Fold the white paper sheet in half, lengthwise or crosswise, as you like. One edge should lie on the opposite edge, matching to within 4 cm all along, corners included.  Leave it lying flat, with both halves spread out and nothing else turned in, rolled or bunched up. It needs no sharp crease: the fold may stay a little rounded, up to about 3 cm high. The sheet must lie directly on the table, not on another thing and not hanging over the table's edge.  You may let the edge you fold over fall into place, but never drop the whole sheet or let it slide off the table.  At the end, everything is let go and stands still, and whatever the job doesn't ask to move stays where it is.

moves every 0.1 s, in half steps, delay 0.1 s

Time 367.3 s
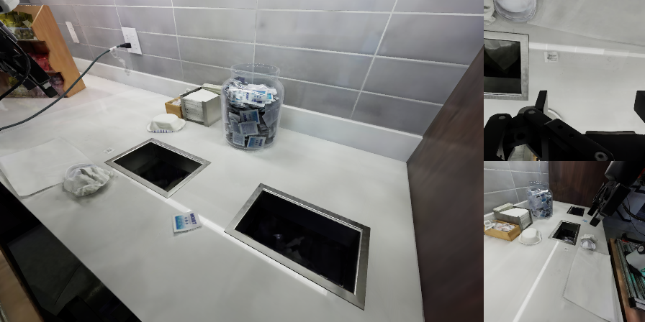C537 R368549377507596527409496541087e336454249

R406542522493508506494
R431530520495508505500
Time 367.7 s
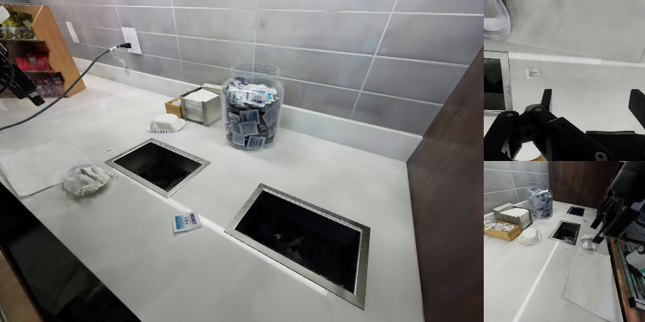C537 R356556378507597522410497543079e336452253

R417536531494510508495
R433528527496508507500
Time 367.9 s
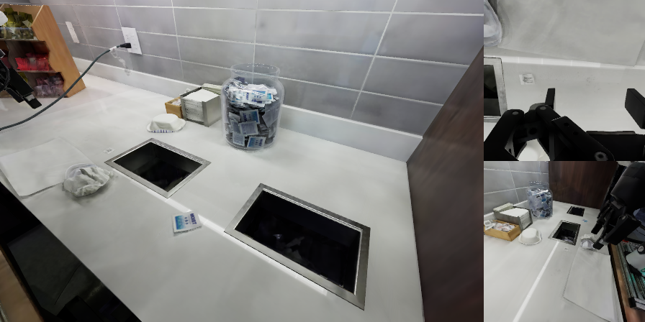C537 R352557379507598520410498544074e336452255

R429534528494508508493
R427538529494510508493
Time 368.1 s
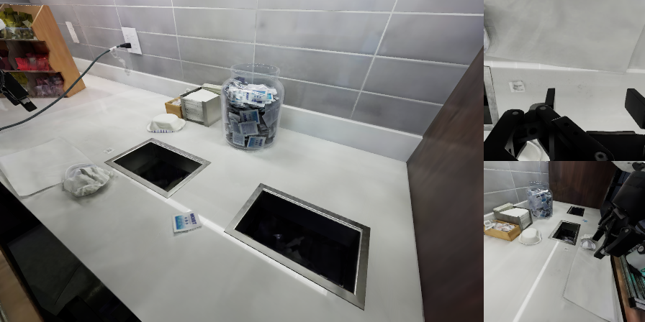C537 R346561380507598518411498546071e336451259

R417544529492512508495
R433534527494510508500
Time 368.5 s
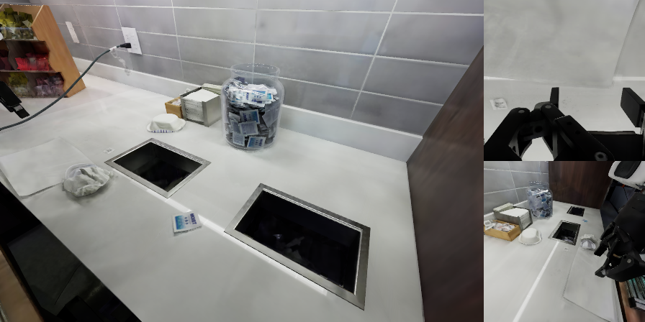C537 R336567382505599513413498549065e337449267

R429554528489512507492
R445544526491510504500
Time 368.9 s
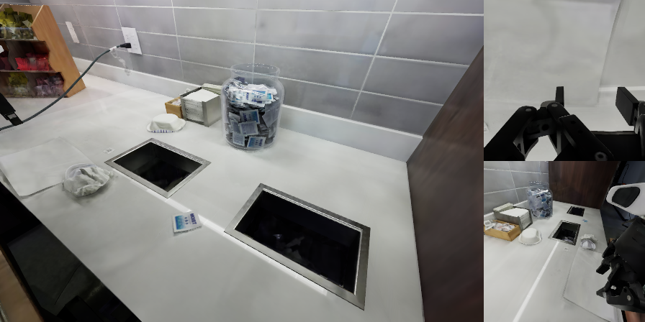C537 R326574383503600507415499553054e339448277

R462556528489512505493
R461554526489512505500
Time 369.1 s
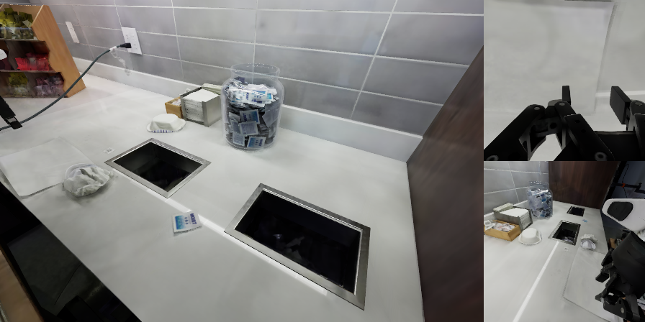C537 R324578384502600504417500555046e340448282

R471540524491510504500
R479534522495506503500
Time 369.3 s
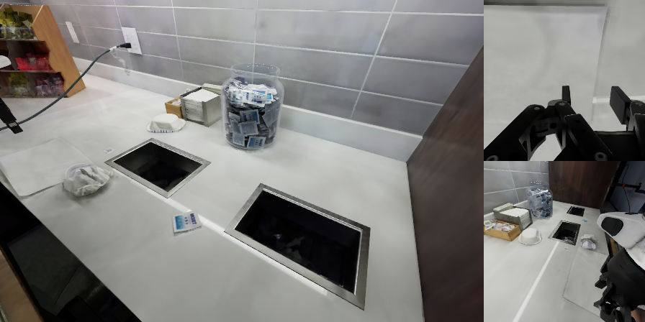C537 R321582384501600501418501557046e342449288

R487530522
R492526518
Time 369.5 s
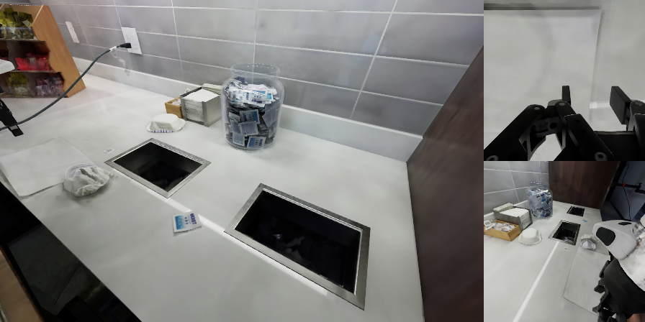C537 R320584385500600499418501558046e343449292

R493524514
R495520514
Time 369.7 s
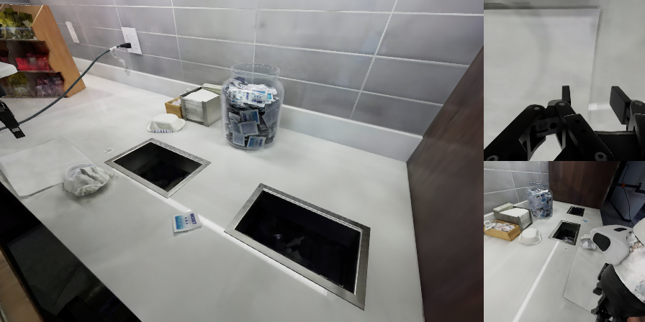C537 R319586385500600499418501558046e344450294

R495518514
R495518514
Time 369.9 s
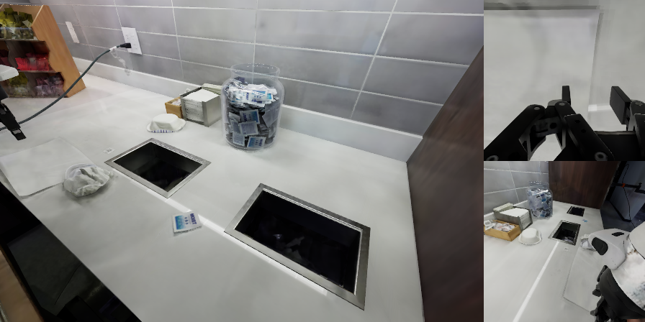C537 R319588385500600499418501558046e345450296

R495516514
R497510513
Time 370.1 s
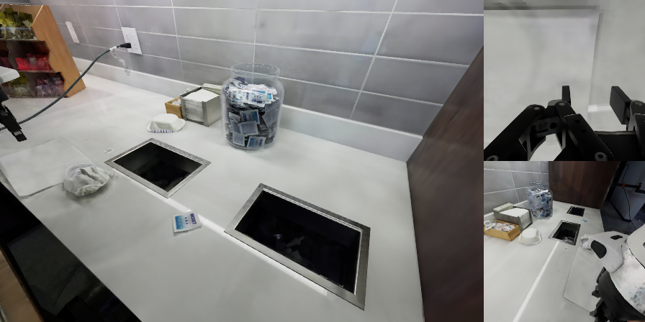C537 R319589385500600499418501558046e345450297

R499506513
R499500513
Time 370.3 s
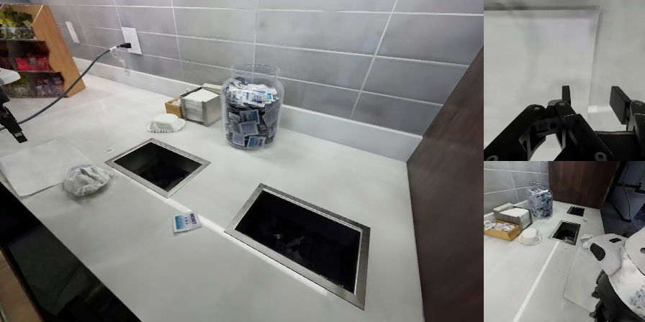C537 R318590385500600499418501558046e346451298

R501498512
R501498512
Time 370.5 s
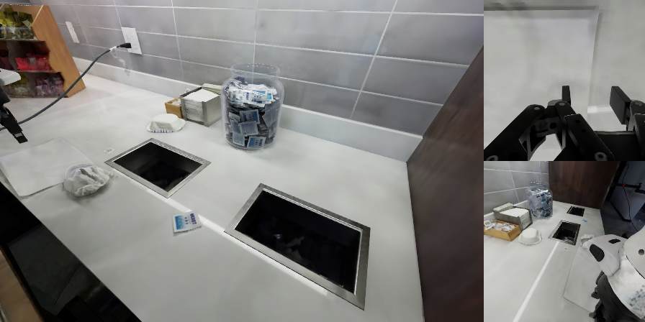C537 R318590386500600499418501558046e346451298

R501498512
R502498510
R501498510
R502498510
R502498510
R502498510
R502498510
R502498510
R501498510
R500500506
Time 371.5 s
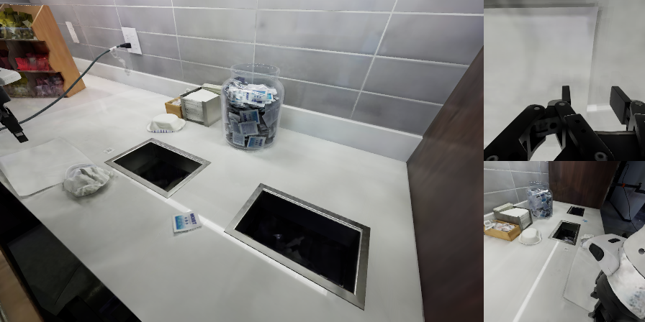C537 R319590386500600500419500558046e346451298

R499500504
hold
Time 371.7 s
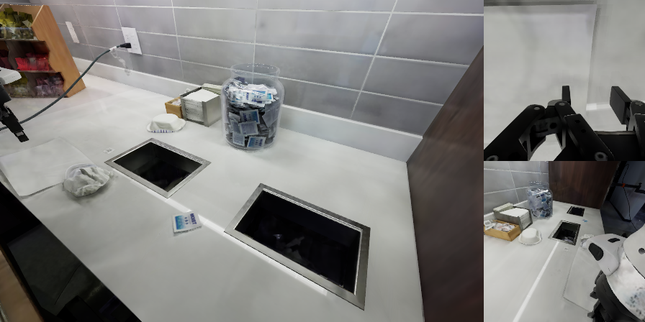C537 R319589387500600500419500558046e346451298

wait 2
R499506502
R499512504
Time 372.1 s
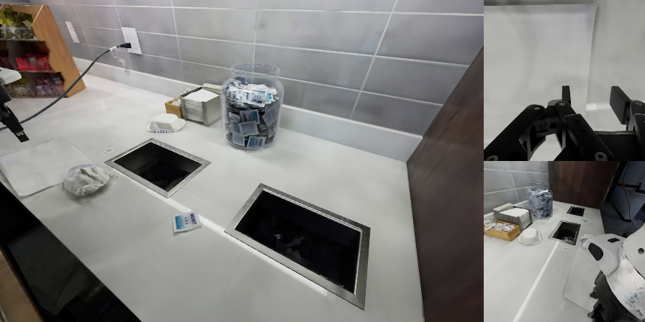C537 R319590387500600500419500558046e346451299

R499512502
R499516502
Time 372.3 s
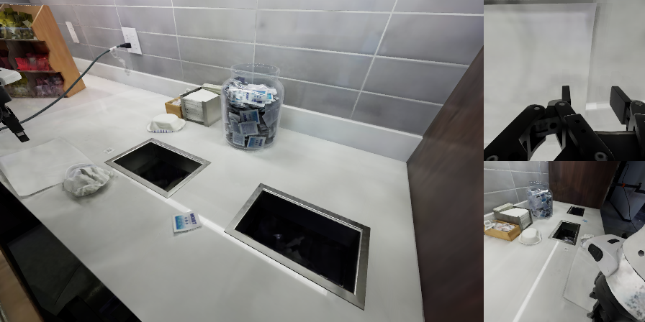C537 R319590387501600500419500558046e347451299

R500518502
R500514502
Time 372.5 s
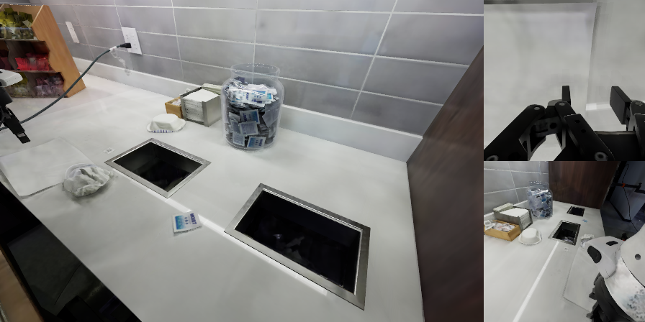C537 R318591387501600500419500558046e347451300

R500514502
R500516502
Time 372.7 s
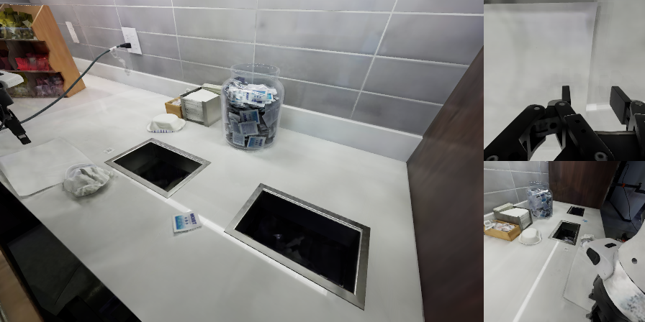C537 R318593387500600500419500558046e348452302

R502512501
R502514501
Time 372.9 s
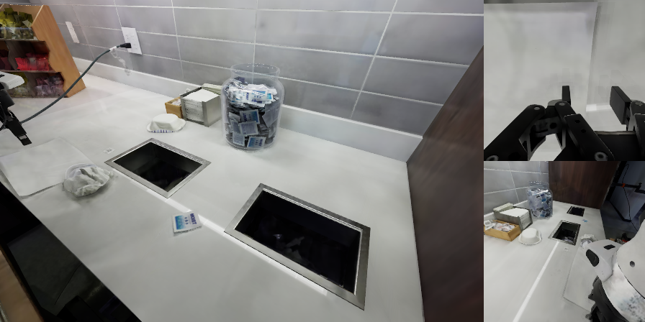C537 R318593387500600500419500558046e348452303

R504516501
R505516503
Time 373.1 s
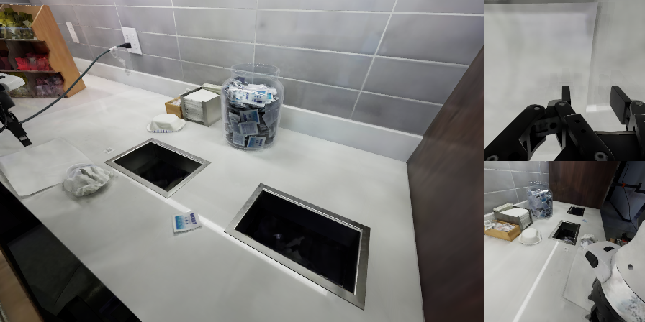C537 R318594387500600500419500558046e348452303

R505518503
R505520503
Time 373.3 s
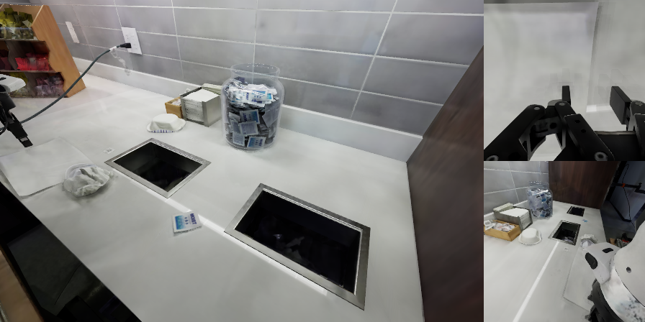C537 R318595387500600500419500558046e349453304

R504518501
R504518501
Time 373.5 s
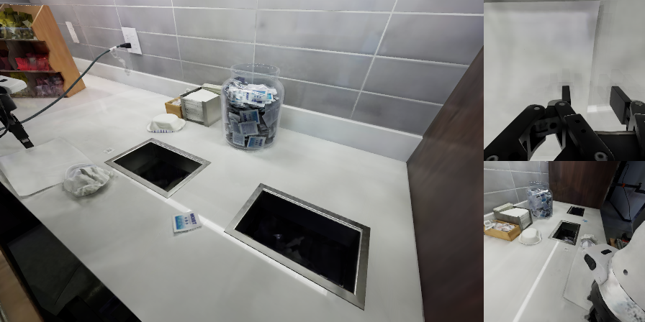C537 R318597387500600500419500558046e350453306

R504520501
R504516501
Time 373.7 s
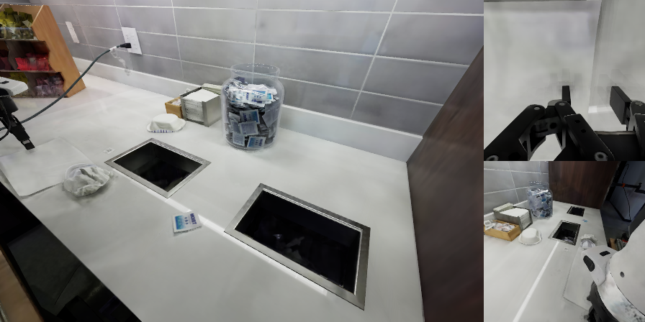C537 R318598387500600500419500558046e350454307

R502518501
R502520501
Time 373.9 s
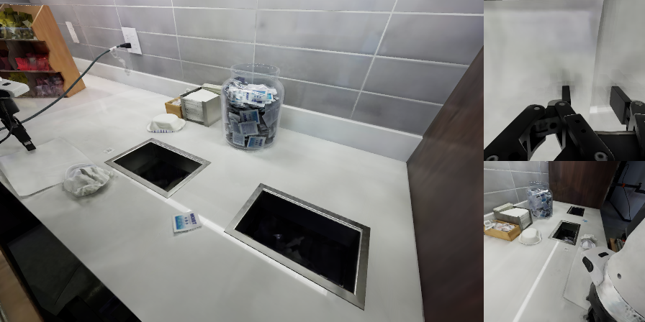C537 R318599387500600500419500558046e351454308

R502518501
R500520500
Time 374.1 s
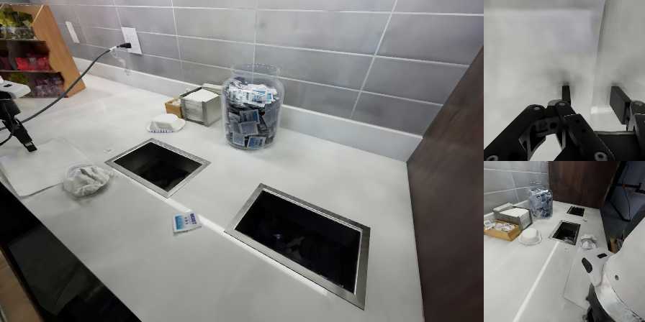C537 R319600387500600500419500558046e351454309

R500500500
hold
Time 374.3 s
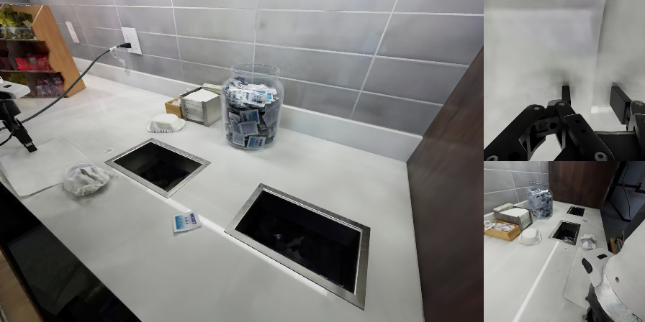C537 R318600387501600500419500559046e351454309

R500498498
hold
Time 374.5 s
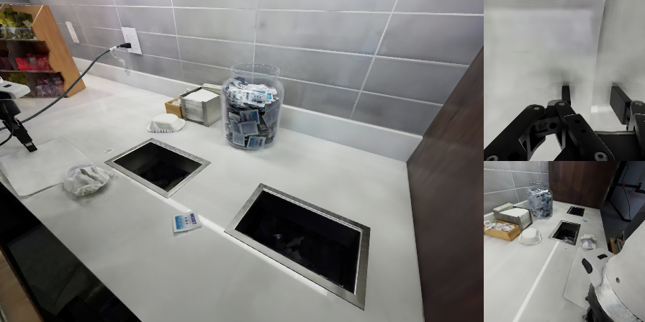C537 R318600388501600501419500559046e351454309

R501498498500500500460
R501498498500500500460
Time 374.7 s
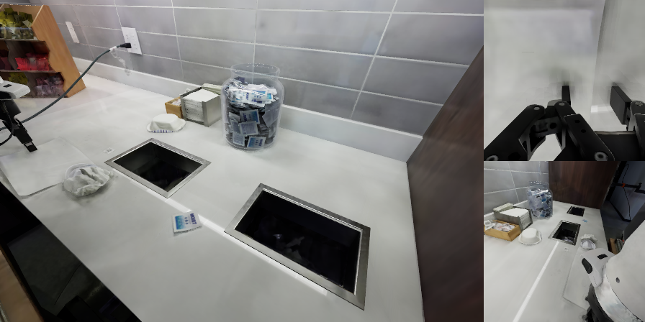C537 R318600388501600501419500559045e351454309

R501498496500500500460
R499500494498500500467
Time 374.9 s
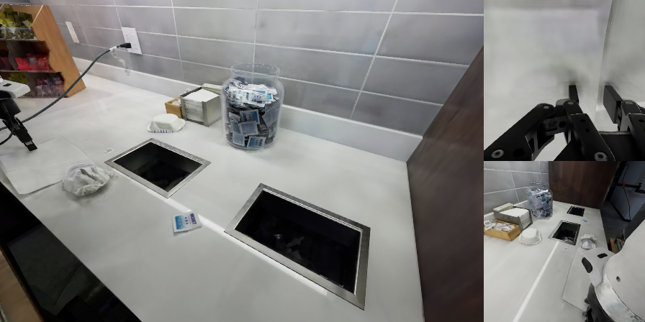C537 R319599388501600501419500559023e351454308

R498500492498500500477
R501502489496500501487
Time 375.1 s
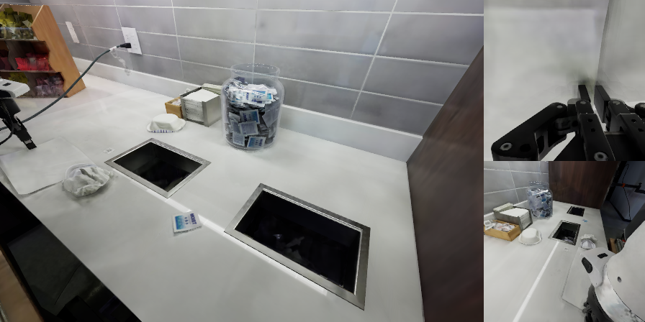C537 R318599389501600502419500558009e351454308

R501502489496500501492
R501502489496500501492
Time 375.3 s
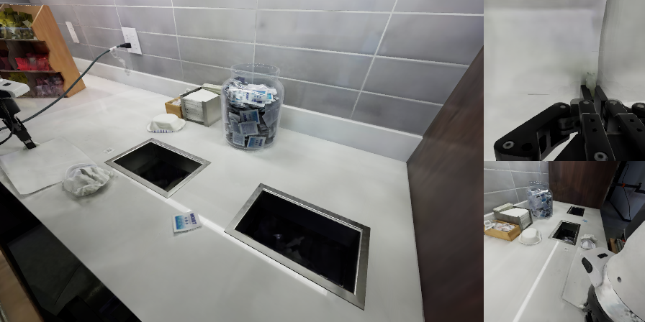C537 R318599389501600502419500558009e351454308

R501502489496500501492
R501502489
R501502489
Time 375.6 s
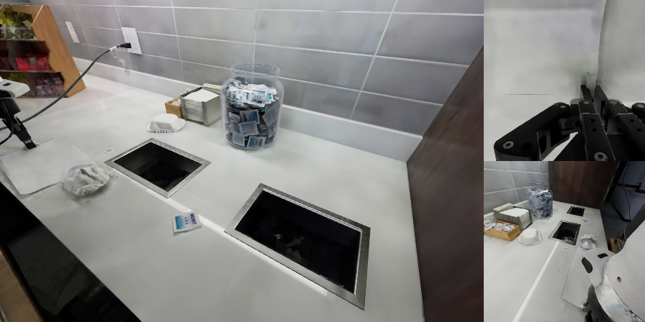C537 R318599388500600501419500559009e351454308

R501502489
R502502491
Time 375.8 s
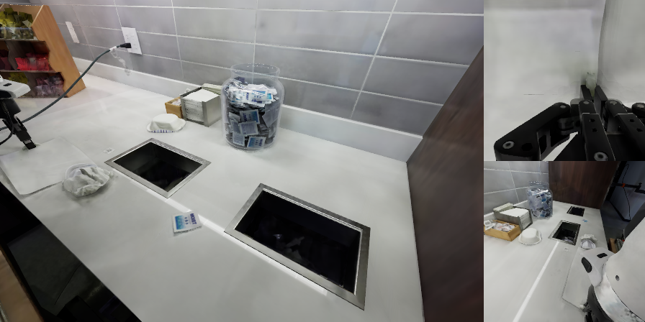C537 R318599388500600501419499559009e351454308

R502502491
R502500491
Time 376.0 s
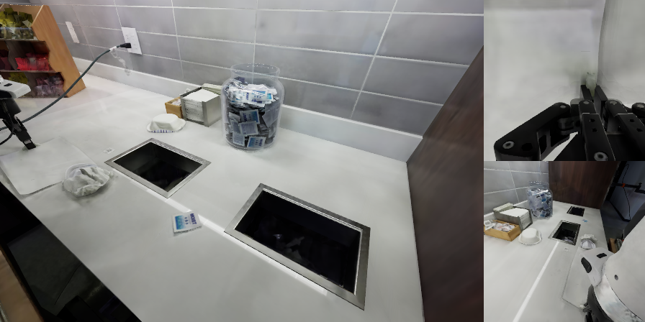C537 R318599388500600501419499559009e351454308

R502500493
R502500493
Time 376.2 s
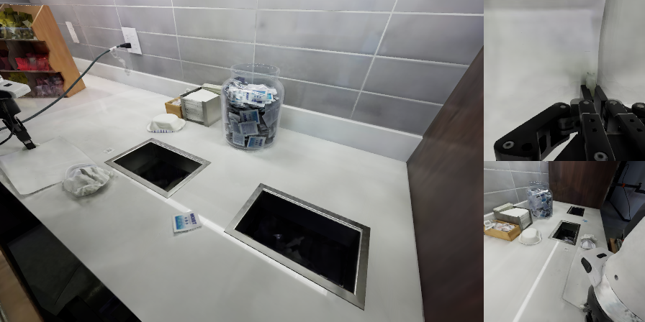C537 R318599388500600500419500558009e351454308

R502500493
R502500493
R502500493
R502500493
R503500495
R503500495
R503500495
R503500497
R503500497
R503500497
R503500497
R503500497
R503500497
R503500497
R503482497
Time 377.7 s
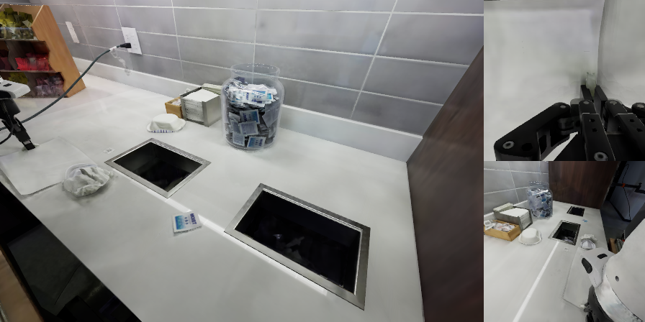C537 R318599388500600500419500558009e350454308

R503464497
R504432499
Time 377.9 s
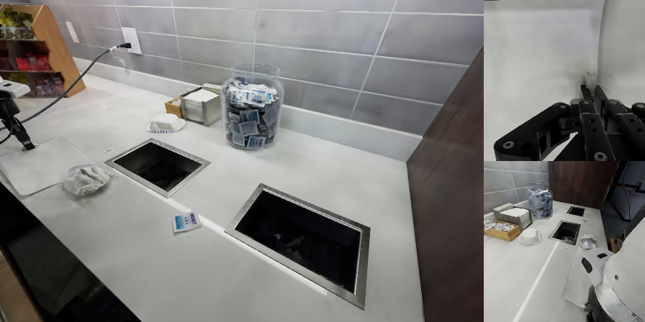C537 R318599387500600499419501559009e350454308

R503400503506502499492
R511370503511500501492
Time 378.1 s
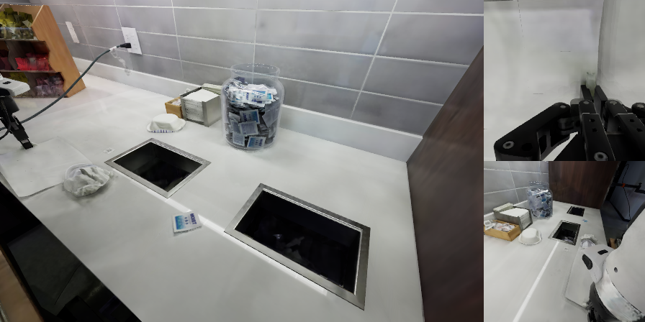C537 R319595386499600497419501559009e348452303

R522350499514500505492
R544356485522500515492
